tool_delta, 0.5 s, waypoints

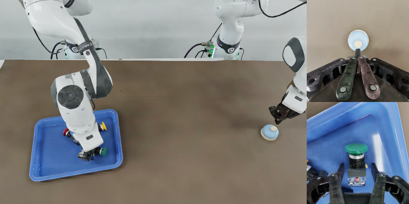R -222 859 394, -1 100 1, -22 0 -98, 58. L 484 781 485, -1 100 1, -100 -1 -7, 0. Camera 874, 1 81 59, 100 -1 0

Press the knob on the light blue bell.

R500496494501502500501 L500500500500500500501
